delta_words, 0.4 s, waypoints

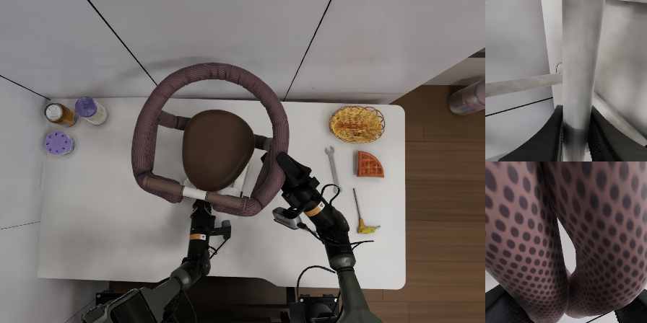R 68 784 66, -64 -31 70, 37 -92 -7, 68. L -119 1091 -12, 4 42 91, -9 90 -42, 18. Camera 1171, 0 100 8, 100 0 0

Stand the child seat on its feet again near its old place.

R right 2 down 1 away 2 tipnear 1 cw 1 open 31 L up 3 away 2 tipaway 0 open 44
